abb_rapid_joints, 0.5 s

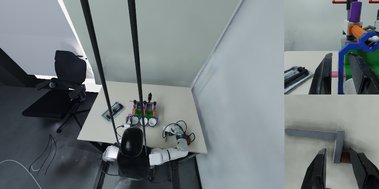R joints -43 -80 48 16 10 1 67, 251 -293 25, 3 15 -99, 100 -4 3, 30. L joints -12 26 -34 -14 -7 -12 42, 318 85 151, 96 -1 28, -1 -100 -1, 23. Camera -124 -46 1026, 63 4 -77, 9 -100 2
T_ROB_R: MoveAbsJ [-43.1,-79.6,48.2,16.1,9.7,0.9,67.1], vmax, fine, tool0;
T_ROB_R: g_MoveTo 30.2;
T_ROB_L: MoveAbsJ [-12.1,25.5,-34.3,-14.4,-7.3,-12.0,42.1], vmax, fine, tool0;
T_ROB_L: g_MoveTo 23.1;

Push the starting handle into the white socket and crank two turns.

T_ROB_R: MoveAbsJ [-39.4,-98.9,42.8,-11.1,35.0,33.4,59.9], vmax, fine, tool0;
T_ROB_R: g_MoveTo 35.9;
T_ROB_L: g_MoveTo 24.4;
